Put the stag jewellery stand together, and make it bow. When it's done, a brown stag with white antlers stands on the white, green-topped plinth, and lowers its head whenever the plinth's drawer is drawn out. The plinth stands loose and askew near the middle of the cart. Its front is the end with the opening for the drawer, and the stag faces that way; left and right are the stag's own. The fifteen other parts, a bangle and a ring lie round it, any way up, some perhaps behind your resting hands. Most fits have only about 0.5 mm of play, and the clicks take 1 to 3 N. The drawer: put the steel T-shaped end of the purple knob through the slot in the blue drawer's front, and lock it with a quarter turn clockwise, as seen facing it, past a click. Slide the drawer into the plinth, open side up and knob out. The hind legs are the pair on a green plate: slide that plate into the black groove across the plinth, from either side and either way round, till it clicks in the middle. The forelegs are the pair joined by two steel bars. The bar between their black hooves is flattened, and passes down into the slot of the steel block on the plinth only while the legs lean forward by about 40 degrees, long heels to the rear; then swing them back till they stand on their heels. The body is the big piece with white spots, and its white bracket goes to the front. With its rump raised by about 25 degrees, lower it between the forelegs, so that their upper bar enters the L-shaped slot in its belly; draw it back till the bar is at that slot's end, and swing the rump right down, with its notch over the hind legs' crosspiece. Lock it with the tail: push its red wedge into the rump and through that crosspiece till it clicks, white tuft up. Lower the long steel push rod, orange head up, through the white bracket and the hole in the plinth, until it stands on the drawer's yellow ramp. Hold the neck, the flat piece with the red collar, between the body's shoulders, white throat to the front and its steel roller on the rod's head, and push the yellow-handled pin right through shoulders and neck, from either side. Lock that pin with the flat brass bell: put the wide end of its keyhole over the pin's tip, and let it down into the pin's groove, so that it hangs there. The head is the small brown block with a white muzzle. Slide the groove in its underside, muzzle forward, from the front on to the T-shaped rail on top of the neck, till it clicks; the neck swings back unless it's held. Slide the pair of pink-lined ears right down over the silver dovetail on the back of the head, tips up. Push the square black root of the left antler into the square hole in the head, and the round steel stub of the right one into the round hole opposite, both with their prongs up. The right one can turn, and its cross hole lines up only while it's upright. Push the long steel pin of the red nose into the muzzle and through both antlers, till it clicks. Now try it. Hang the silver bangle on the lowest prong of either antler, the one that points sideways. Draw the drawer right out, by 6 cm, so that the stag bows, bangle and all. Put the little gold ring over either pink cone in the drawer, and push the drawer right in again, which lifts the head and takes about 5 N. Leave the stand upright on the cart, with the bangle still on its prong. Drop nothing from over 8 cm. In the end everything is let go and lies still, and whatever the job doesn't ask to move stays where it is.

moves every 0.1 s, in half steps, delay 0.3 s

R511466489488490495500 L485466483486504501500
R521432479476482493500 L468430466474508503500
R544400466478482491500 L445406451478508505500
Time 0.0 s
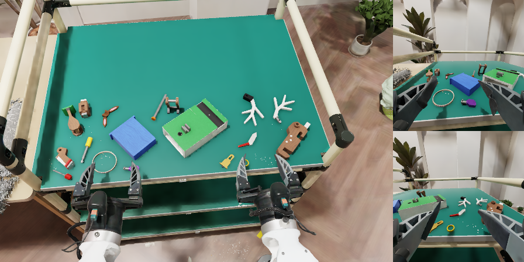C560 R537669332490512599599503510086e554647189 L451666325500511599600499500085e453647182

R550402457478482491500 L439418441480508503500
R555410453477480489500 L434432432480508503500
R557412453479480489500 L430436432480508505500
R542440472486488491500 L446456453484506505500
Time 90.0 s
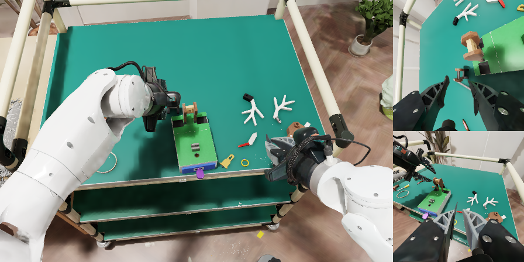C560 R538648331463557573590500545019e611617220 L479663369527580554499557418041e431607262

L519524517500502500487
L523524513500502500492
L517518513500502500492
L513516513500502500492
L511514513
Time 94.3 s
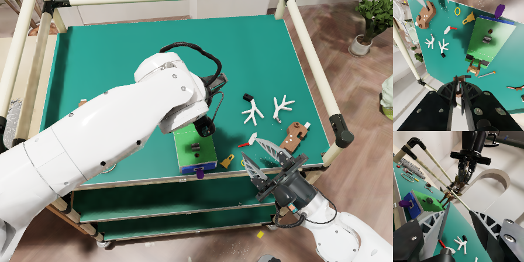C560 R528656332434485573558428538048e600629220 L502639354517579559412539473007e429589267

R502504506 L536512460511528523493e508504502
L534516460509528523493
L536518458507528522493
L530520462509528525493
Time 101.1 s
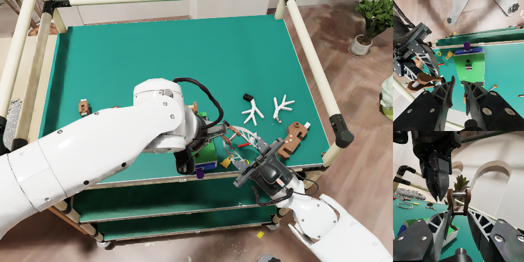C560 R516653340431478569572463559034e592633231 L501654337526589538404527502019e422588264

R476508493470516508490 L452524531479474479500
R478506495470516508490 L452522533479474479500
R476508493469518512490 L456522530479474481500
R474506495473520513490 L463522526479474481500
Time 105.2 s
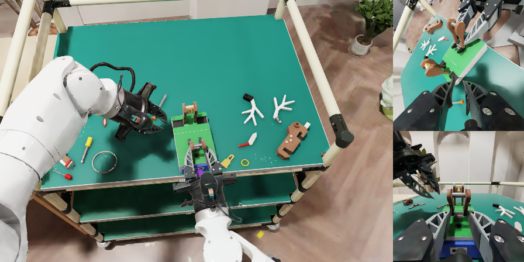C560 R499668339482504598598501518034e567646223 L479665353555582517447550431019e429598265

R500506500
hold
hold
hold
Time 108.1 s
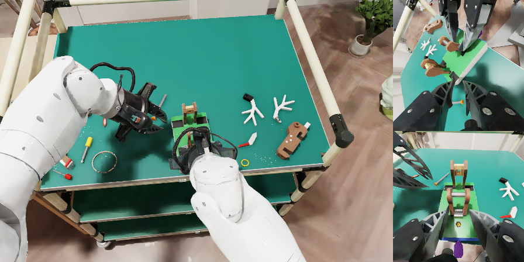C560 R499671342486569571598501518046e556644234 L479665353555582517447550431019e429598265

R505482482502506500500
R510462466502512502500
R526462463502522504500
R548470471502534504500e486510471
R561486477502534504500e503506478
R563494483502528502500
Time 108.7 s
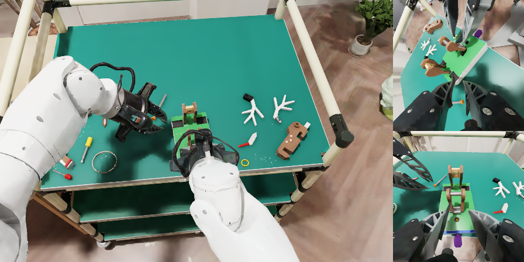C560 R501666338491568573599501511046e554646231 L479665353555582517447550431019e429598265

R563504487500524502500
R563508491502522502500
R568510494502522502500
R575514492500524502500
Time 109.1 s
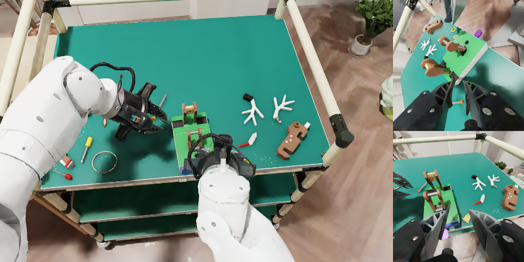C560 R514663334507567574599503489046e553647225 L479665353555582517447550431019e429598265

R548508495500516500500
R546514498502514500500
R560518501502520502500
R574524500500524500500
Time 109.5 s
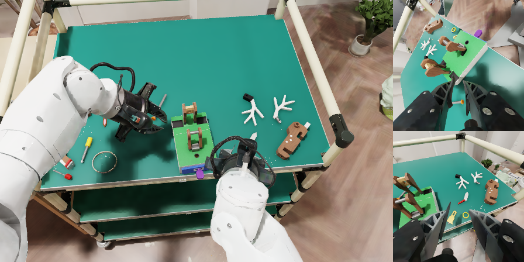C560 R527665332517567572596505473046e554648221 L479665353555582517447550431019e429598265

R546516500500514500500
R546520504500516500500
R554524507502520502500e482502493
R554526507500520500500e476502493
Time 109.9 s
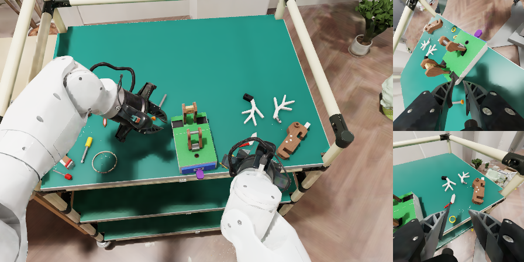C560 R538668332526566571592506461046e555648219 L479665353555582517447550431019e429598265

R540526502500516502500
R530520508500514502500
R524518509500514500500
R517514511500512500500
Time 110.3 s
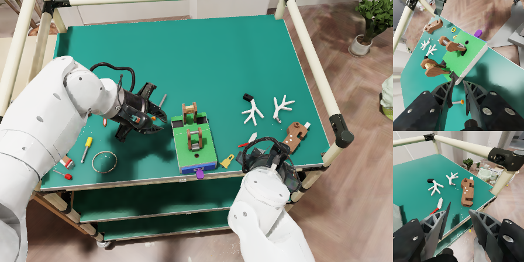C560 R548672334534565568586507450046e553649218 L479665353555582517447550431019e429598265

R514512509500510500500e478498507
R512508509500508500500e476498505
R508512506500508502500
R512510507502508502500
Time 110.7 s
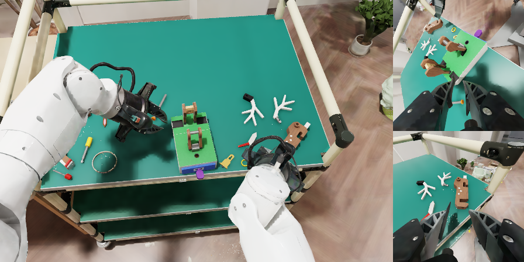C560 R553675335540565564581507442046e552648220 L479665353555582517447550431019e429598265

R510508507500506502500
R508506506500506500500
R504502504
hold
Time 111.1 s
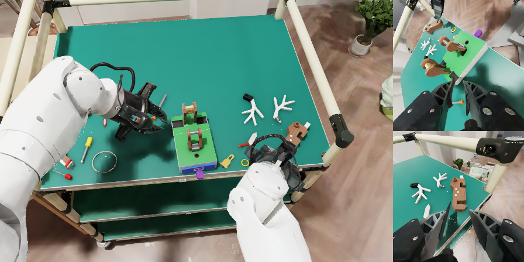C560 R555677336543565562578508438046e549648221 L479665353555582517447550431019e429598265

hold
hold
R511508515
R519512527
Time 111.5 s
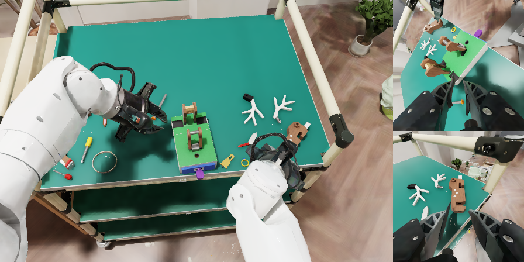C560 R555677337544565562577509436046e548648222 L479665353555582517447550431019e429598265

R521510525
R517510521
R515510517
R513510515
R509508513
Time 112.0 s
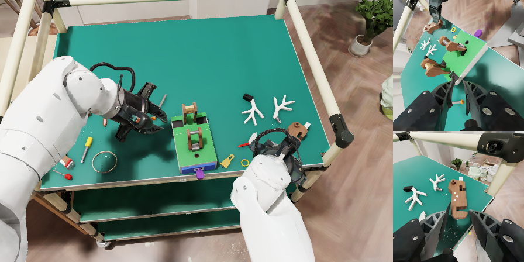C560 R558679341544565562577509436046e549647225 L479665353555582517447550431019e429598265

R508504508
R508504506
R508508508
R507510510
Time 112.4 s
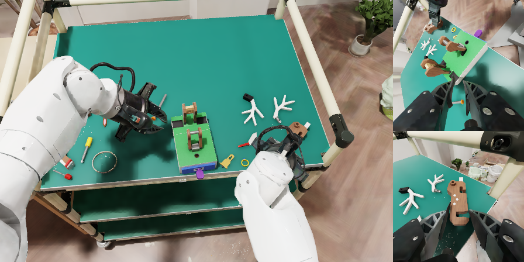C560 R560681344544565562577508436046e550647227 L479665353555582517447550431019e429598265

R506508508
R504504504500498500460
R504502502500498500460
R502502500500500500465
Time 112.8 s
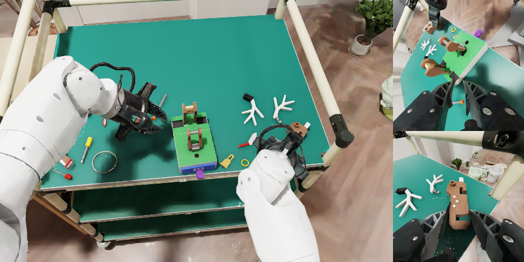C560 R561683345544565562577508436046e551646228 L479665353555582517447550431019e429598265

R500502498498500500465
R500502500498500500465
R500502500
hold
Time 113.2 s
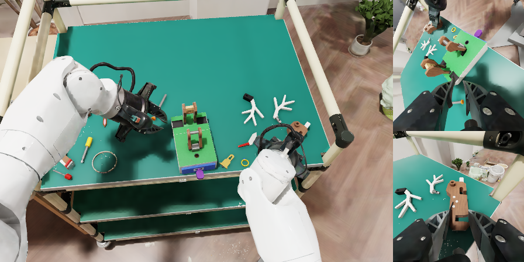C560 R562683346544565562577509437036e551646229 L479665353555582517447550431019e429598265

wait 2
R498478500504494502490 L498490498516502501505
R496454500508490502490 L496480498532502502505
R486440501516480505490 L495478488536504502500
R468440500522472507490 L499474486536504502500
R456446494522472505490 L501472484534506504500
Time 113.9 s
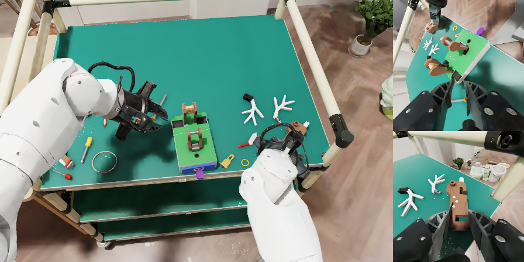C560 R561681346541565563578510439036e553647227 L478663354555580524447556436022e424598262

R444450493520472505490 L503470484532506504500
R454464496514480505490 L503480486522504503500
R454466494514482505490 L503480486520506503509
R442462495516480505490 L505472486524508505509
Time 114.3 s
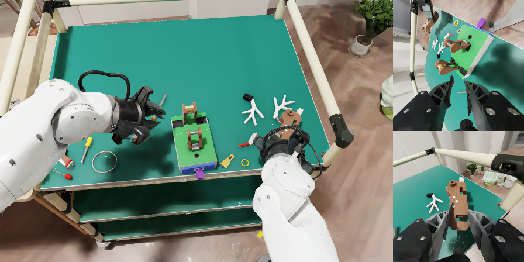C560 R554670346525557578587521456036e559648220 L478657353554572544445569454024e410598254

R438462493516480505490 L505470486522508505505
R436462495516480505490 L509470484520510505500
R434462494516480505490 L509468484520512505500
R432464492516478505490 L509466484522512505500
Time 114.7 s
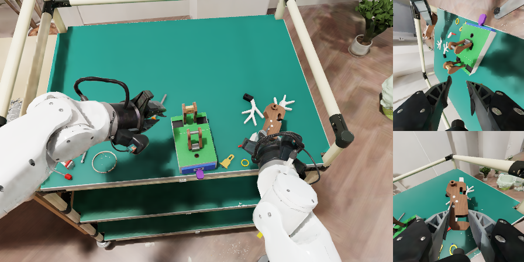C560 R544663345511550586592528471036e562648216 L478651351554565553441574469032e404598248

R458478494508486502490 L504478492512508503500
R460478494508488502490e496502494 L509478490510510503500
R440470495514482505490e498500492 L511470491514516505500
R428468492516480507490 L513464487516520507500
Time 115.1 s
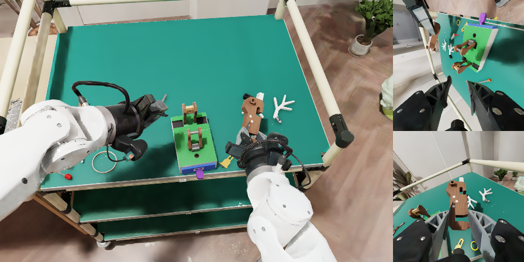C560 R531656344497541591593534487036e564648214 L480645348556559558436576484032e400596245

R432470492516478505490 L513466489514522505500
R430468492518476505490 L515468489512526505500e500498500
R442474493516480505490 L508476494510520505500
R450480493514480505490 L510478499508520502500
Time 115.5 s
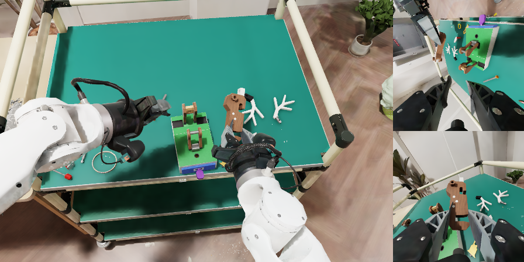C560 R519651343485533593593537502036e565648213 L483639346561556556433574499032e399595244

R458482496514482505490 L514486497506522502500
R466486498512484503490 L510486501506518502500
R472488496510488503490 L508492498504514502500
R478488499512486503490 L508494500502516502500
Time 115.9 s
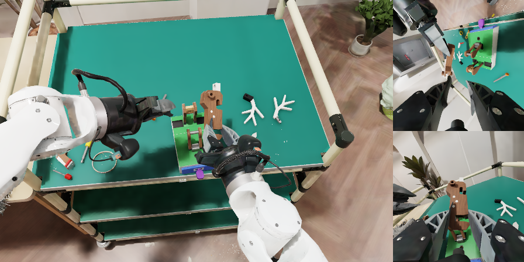C560 R508646341469522593589540520036e568648214 L485634344569554549432572516032e399594245

R480490497512484503490 L510496501502520502500
R486494499510486503490 L510496503502518502500
R484494499510486503490 L508496502502516502500
R492496500508492502490 L506498502502508500500
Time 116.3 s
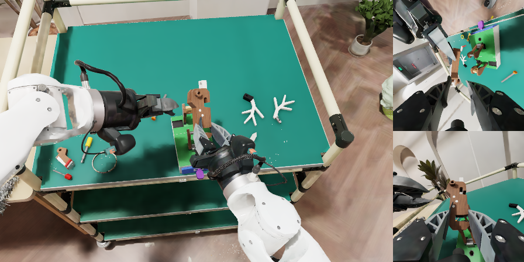C560 R502644341459514590585540533036e570647215 L487632343574554541434571526032e401593247

R498498500506494502490 L508502502502514500500
R496498498504494500490 L514506501502526502500e530476534
R498498500504496500490 L512504505502524502500e532470536
R498494500 L502500506502510504500
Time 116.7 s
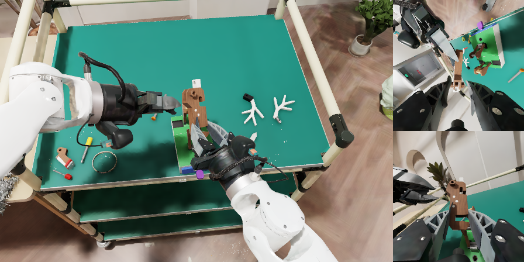C560 R500643341452508587582540542036e573646216 L488632343578554533437570534032e404592250

L500502504
hold
hold
hold
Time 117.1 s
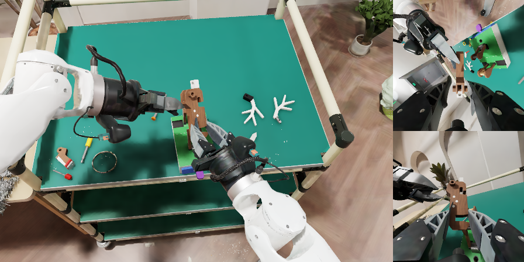C560 R500643341450506586580540544036e574646216 L490632343581554524441569543032e408589255

hold
hold
hold
hold
L510508507
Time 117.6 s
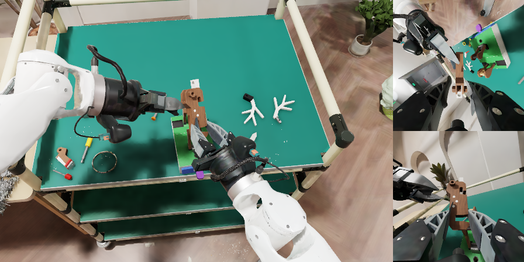C560 R500643341450506586580540544036e574646216 L490632343580554524441568543032e408589255

L520516509500502498500
L520516507
L514518505
L514512505e511486511
L514512503e511482511
L508508502
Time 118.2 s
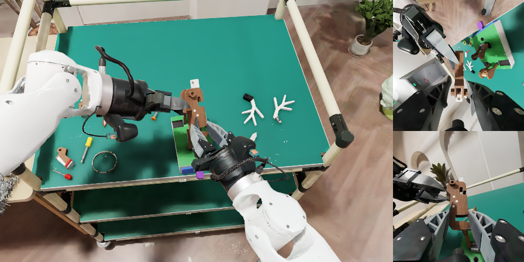C560 R500643341449506586580540545036e574646216 L493634345581553524442569543032e411589257

L508506502
L510508505
L512510503
L508508500498500500467
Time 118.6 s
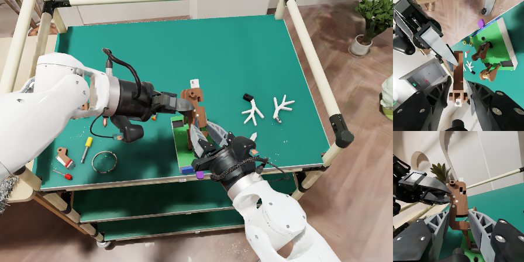C560 R500643341449506586580540545036e574646216 L495636345581554524442569543032e413588259

L502504500498500500467e504490504
L500502500500500500481e502490502
L500502498500500500480
L500502498500500500480
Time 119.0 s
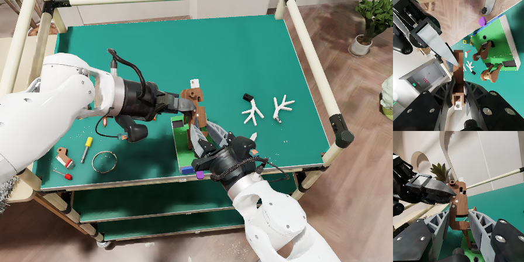C560 R500643341449505586580540545036e574646216 L497637346581554523442569543020e414588260

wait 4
R500500500500500500514
R500500500500500500513
R500500500500500500511
hold
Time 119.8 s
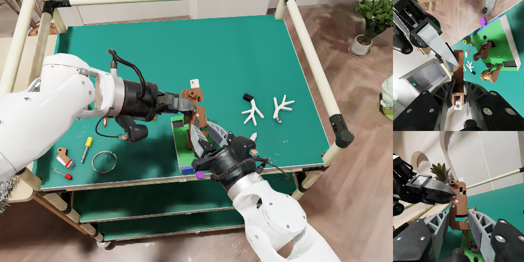C560 R500643341449506586580539545036e574646216 L497637346581553524442569543020e414587260

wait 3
R513500481
R524496459500498498500 L500498502
R522498471503484490500 L500496502504506504490
R509498490503472484500 L500496502507514510490
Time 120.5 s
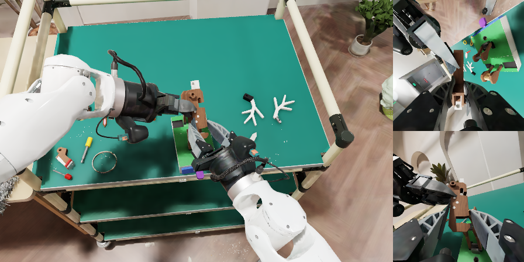C560 R500643340449505586580540545048e575645216 L497638346581554523442569543020e414587260

R512504509505470482500 L502496502511522515490
R513512511505468482500 L502496500515526519490
R517524513505468480500 L502496500517526521490e537456522
R517528515505468480500 L504496500517528521490e541456522
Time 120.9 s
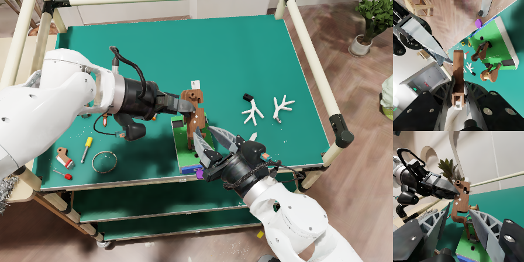C560 R502642335438507578575533557048e583642216 L497638345580557519442565550020e416585261

R517538515505468480500 L500500500517528523490
R519540517505470480500 L502498502517528521490
R519544519503470480500 L502500500517528521490
R519542517505468480500 L504500498517528521490
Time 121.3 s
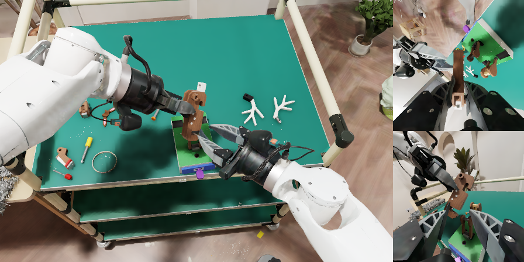C560 R503646336421513560562522576048e590636226 L497637345574566511446550568020e424578265

R519542517505468480500 L504502496517528521490
R519542519505470480500 L504500498517528521490
R515536517505470482500 L504502496515528521490
R513534515503468482500 L504502496515528521490
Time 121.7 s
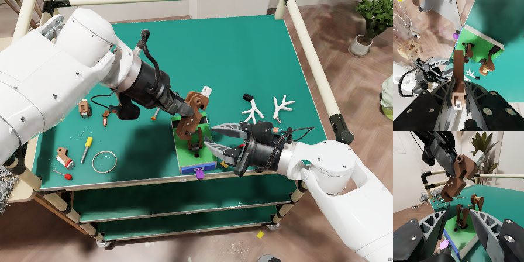C560 R506654338411523540543511589048e591630238 L497638344565576505455533583020e431573268

R511526515503468482500 L504504496517528521490
R509518515505470482500 L504504496517528521490
R509510511505478486500 L504504492517528521490
R506504508503486490500 L506506492515528521490
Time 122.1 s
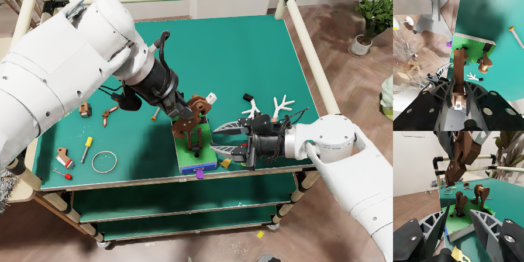C560 R508662339408534518520504598048e585624251 L497639343554584502470517594020e438570270

R504504504500494494500 L506506492515530521490
R502502504 L506506492517530521490
R504504500 L506506492517528521490
L506506492515530521490
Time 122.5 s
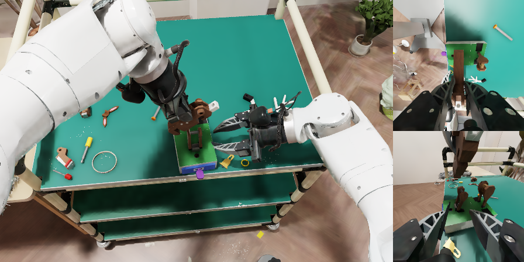C560 R509664340409541505506500600048e578617261 L497640342541591502488503599020e442566270

L506508492515530521490
L504508492517528521490
L507508490517530521490
L507506490515530521490
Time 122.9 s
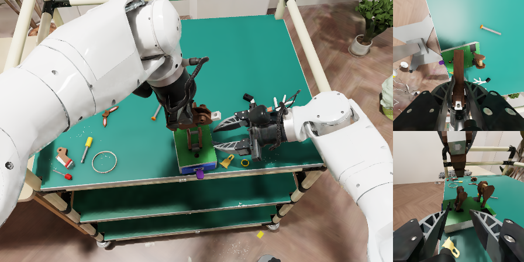C560 R509664341409542505506500600048e578617262 L498641341527596506510491599020e445562269

L506508492515530521490
L504508494515530521490
Re506490504 L506508492515528521490
Re506490504 L506508492517528521490
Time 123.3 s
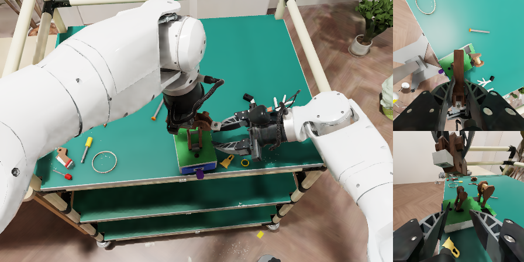C560 R509664340409542505506500600048e578617262 L498643340514598514532482593020e448557268

L506508492517530521490
L504508492515530521490
L504508492515530521490
L504510494515530521490
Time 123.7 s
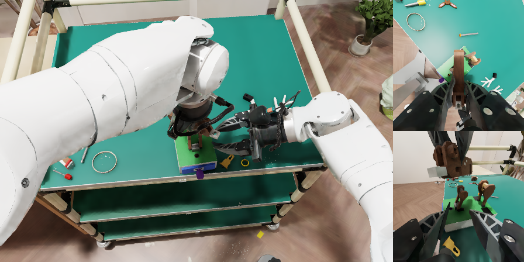C560 R509664340410542505505500600048e578616262 L499644339503597524553478582020e452553267

L504510492515530521490
L504508494515530523490
L502508494515530523490
L504508496517530521490
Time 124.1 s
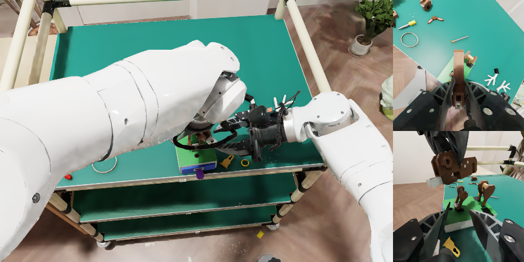C560 R509664340409542505505500600048e578616262 L499646339495594535572479566020e455549265

L502508496517528521490
L502508494515528521490
L502506496515530521490
L502506498515530521490
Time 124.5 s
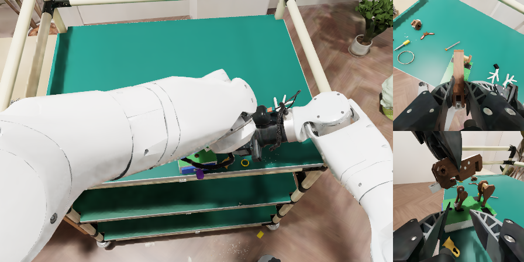C560 R509664340409542505506500600048e578616262 L499647339490587548587484547020e460546264

Re504490504 L502506498515528523490e547484481
Re506488504 L500506498515528523490e555484477
R502504498 L498502498509518515490
L498502498504506504490
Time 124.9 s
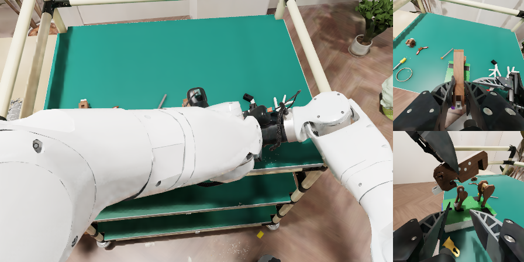C560 R509664340409542505506500600048e579616262 L500648339489580559596494527020e464543261

hold
hold
hold
hold
